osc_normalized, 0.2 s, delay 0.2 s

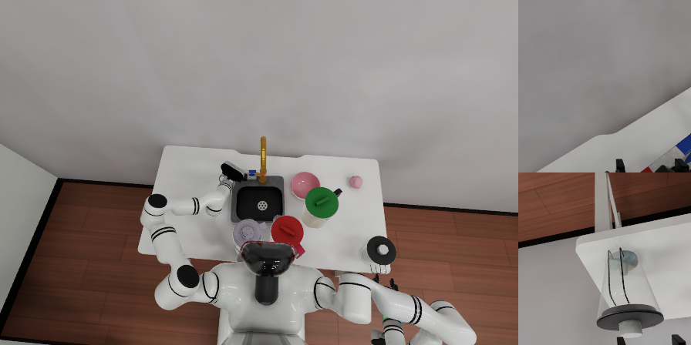R 61 -460 209, 80 -20 -57, 25 97 0, 51. L 518 153 184, 74 -12 -66, -42 -85 -31, 56. Camera -23 16 1345, 42 2 -91, 5 -100 0

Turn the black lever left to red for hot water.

[0.000, 0.000, 0.000, 0.000, 0.000, 0.000, -0.67, 0.000, 0.039, -0.021, -0.044, -0.005, 0.002, -0.81]
